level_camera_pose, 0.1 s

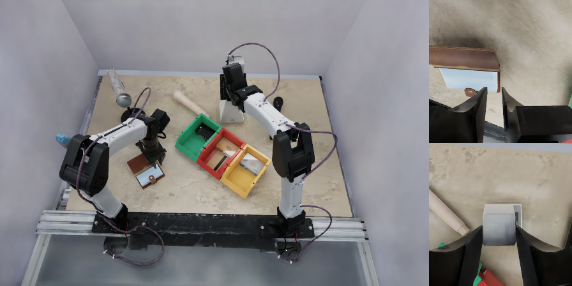R 74 781 668, -5 60 80, 100 -1 7, 48. L -231 909 404, -16 99 1, 80 12 58, 19. Camera 950, 1 88 48, 100 -1 0
R519695417495560580600499507048 L442727351484599501580512558019

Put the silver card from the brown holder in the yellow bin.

R516696416491559580599500511020 L442727350483599501580513558019
